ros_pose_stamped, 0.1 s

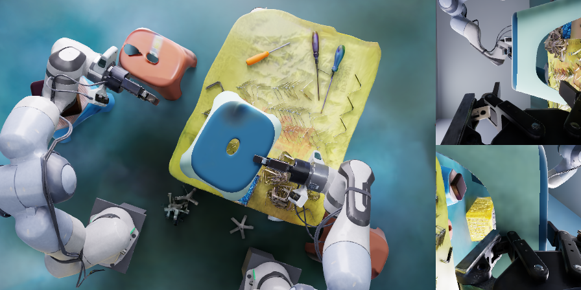R 409 -78 273, -4 100 1, 0 -1 100, 46. L 472 268 275, -17 -99 0, 0 0 -100, 88. Camera 410 51 1592, 0 0 -100, 33 -94 0
right_pose: {position: {x: 0.4085, y: -0.0778, z: 0.2734}, orientation: {x: 0.013, y: -0.703, z: -0.710, w: 0.015}}
right_gripper: {position: 0.0465}
left_pose: {position: {x: 0.4718, y: 0.2676, z: 0.2754}, orientation: {x: -0.059, y: -0.705, z: 0.704, w: 0.063}}
left_gripper: {position: 0.0880}

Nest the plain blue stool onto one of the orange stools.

right_pose: {position: {x: 0.4073, y: -0.0783, z: 0.2754}, orientation: {x: 0.012, y: -0.704, z: -0.710, w: 0.013}}
right_gripper: {position: 0.0058}
left_pose: {position: {x: 0.4718, y: 0.2678, z: 0.2753}, orientation: {x: -0.060, y: -0.705, z: 0.704, w: 0.063}}
